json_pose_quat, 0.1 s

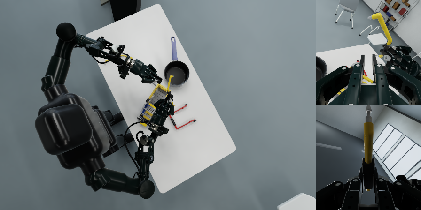R 479 -51 367, 81 57 15, -41 73 -55, 16. L 469 51 374, 55 -78 -31, -59 -62 51, 18. Camera 320 -207 1512, 7 13 -99, 88 -47 0
{"right": {"position": [0.479, -0.051, 0.367], "rotation": [0.757, -0.369, 0.539, 0.008], "gripper": 0.016}, "left": {"position": [0.469, 0.051, 0.374], "rotation": [0.406, 0.793, -0.155, 0.427], "gripper": 0.018}}

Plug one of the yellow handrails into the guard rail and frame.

{"right": {"position": [0.479, -0.051, 0.366], "rotation": [0.757, -0.367, 0.541, 0.009], "gripper": 0.000}, "left": {"position": [0.472, 0.051, 0.365], "rotation": [0.368, 0.810, -0.217, 0.403]}}
